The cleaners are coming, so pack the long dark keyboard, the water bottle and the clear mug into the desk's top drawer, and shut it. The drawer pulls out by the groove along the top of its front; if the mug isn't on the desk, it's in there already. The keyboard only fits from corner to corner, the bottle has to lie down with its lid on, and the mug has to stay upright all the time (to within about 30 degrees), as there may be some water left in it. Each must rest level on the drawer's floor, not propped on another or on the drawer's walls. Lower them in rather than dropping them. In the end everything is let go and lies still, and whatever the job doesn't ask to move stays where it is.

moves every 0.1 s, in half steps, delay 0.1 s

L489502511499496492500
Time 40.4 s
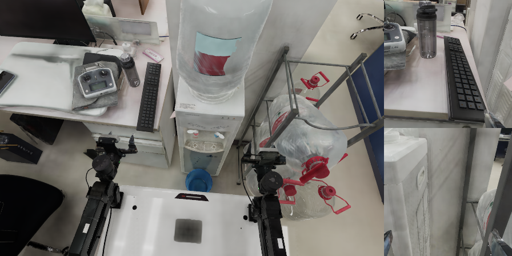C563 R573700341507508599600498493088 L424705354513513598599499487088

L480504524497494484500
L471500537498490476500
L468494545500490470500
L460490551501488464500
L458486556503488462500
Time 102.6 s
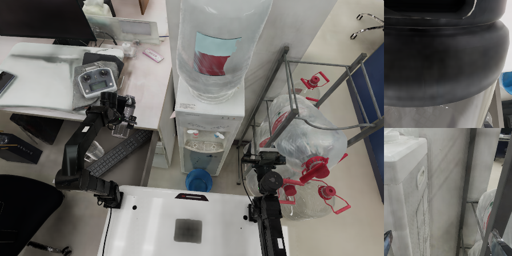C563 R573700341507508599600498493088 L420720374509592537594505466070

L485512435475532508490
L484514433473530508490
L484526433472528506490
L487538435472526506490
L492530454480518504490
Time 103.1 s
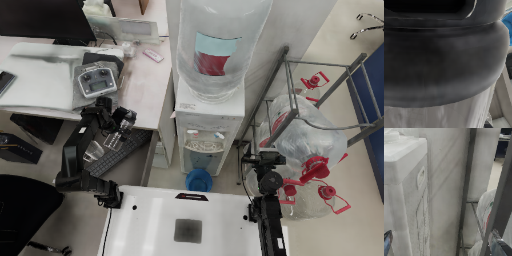C563 R573700341507508599600498493088 L417725360510598516585500447070

L493538464482514503490
L491552469482510505490
L493564462478510506490
L494538476486506505490
L495530484492504505490
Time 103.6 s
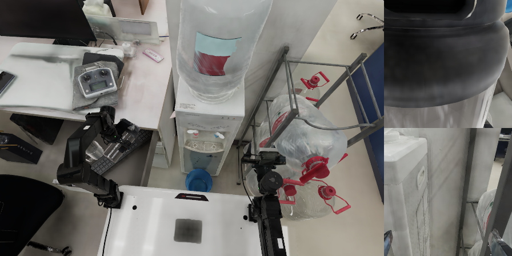C563 R573700341507508599600498493088 L416737351509600498579492440070

L497532486492504505490
L496538480488504505490
L497532482490502503490
L497520488492502503490
L495516490494502504490
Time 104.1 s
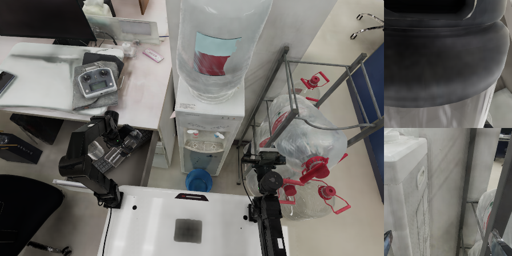C563 R573700341507508599600498493088 L416746348508599492578489438070

L495514490494502504490
L497514488494500502490
L497514486492500503490
L497514486492502503490
L497514486492502503490
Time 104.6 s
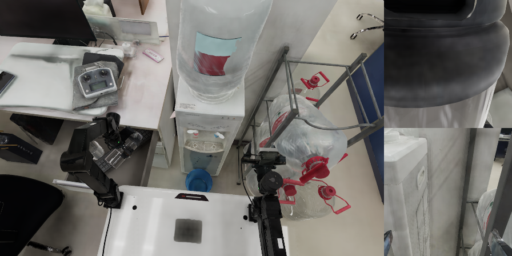C563 R573700341507508599600498493088 L416749347507599489577488438070

L497508490494502502490
L497502490
L495498492
L495498492
L495498492
L497498492
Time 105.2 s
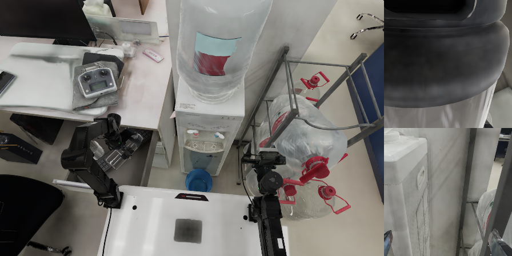C563 R573700341507508599600498493088 L416750347506599488577487437070

L497498492
L500498494
hold
hold
hold
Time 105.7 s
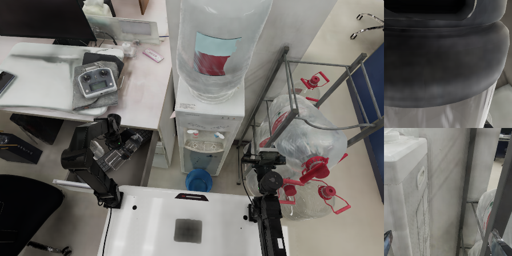C563 R573700341507508599600498493088 L416750345506599486577487437070

hold
L501522492
L502544482
L506564475
L506572477
L505560488
L505560490
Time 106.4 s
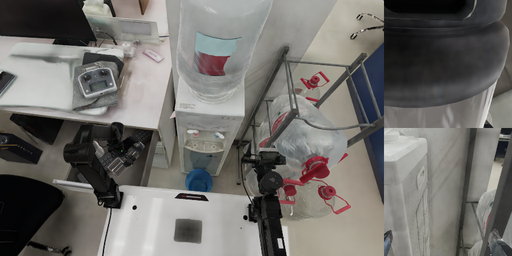C563 R573700341507508599600498493088 L417763339505599485576486437070

L507568487
L505554488
L503546494
L504546498
L504546496
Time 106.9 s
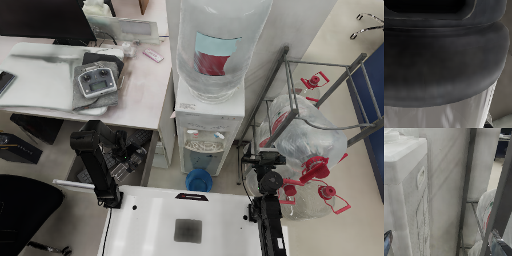C563 R573700341507508599600498493088 L417774337505599486577487437070

L504542498
L502526502
L502512500
L502504498502498500515
L501502494500498500515
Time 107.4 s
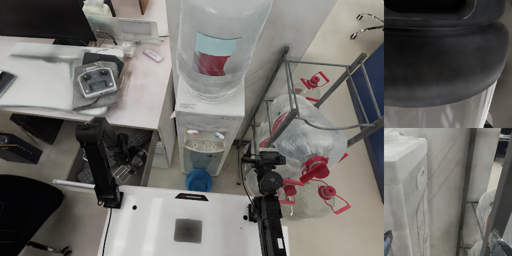C563 R573700341507508599600498493088 L418780337505599487577488437070

L501502494498498500512
L502502496
L502502496
L502502496
hold
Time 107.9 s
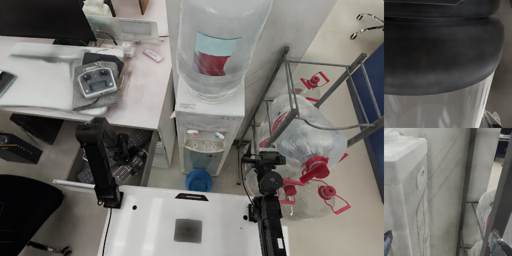C563 R573700341507508599600498493088 L418780337505599487577488438083

L500472504
L499442508
L495410508502498498500
L490394503500496498500
L480400496504484496500
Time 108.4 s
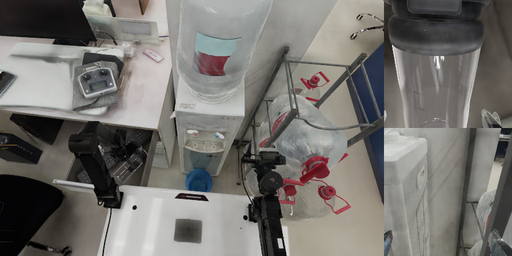C563 R573700341507508599600498493088 L417768339505599489578490438083

L471414490507474493500
L465436487511466493500
L465450487515464493500
L465458489517462493460
L465458493517464493460
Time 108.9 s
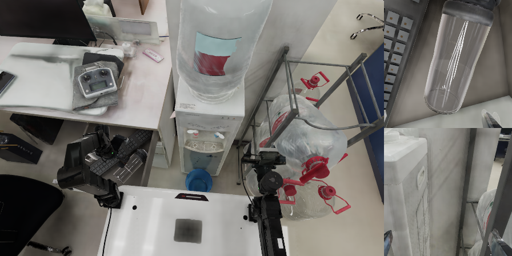C563 R573700341507508599600498493088 L408750337510599503591492460070

L465456495517464493466
L465456493519464490486
L465456493519462490495
L465456495519464492500
L465456495519464492500
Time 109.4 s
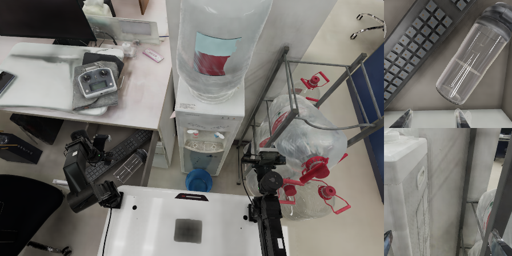C563 R573700341507508599600498493088 L399741335511598519599492486036

L464454499521464492500
L468456499519468492500
L472460500518472495500
L478468502514478495500
L480472504512482495500
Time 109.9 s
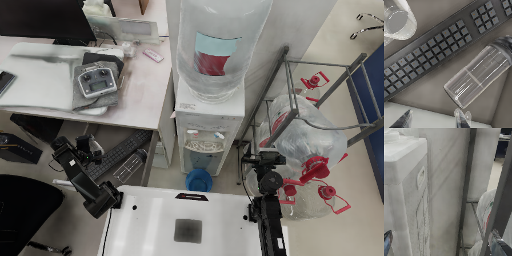C563 R573700341507508599600498493088 L391732333507594534599488512036

L488482505510490497500
L496488504506496500500
L500494506
L500496506
L499496506
